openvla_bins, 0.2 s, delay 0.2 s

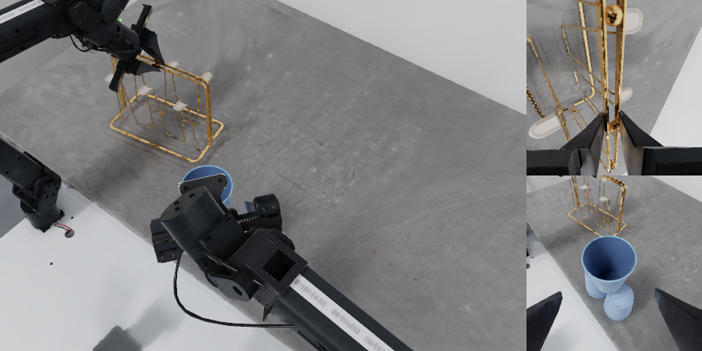R -73 59 756, -19 -23 95, 97 -21 14, 99. L -209 -220 1020, 46 22 86, 40 -92 2, 14. Camera 896, 1 -58 -82

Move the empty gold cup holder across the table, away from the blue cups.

129 128 127 127 128 130 255 121 128 137 127 128 128 0
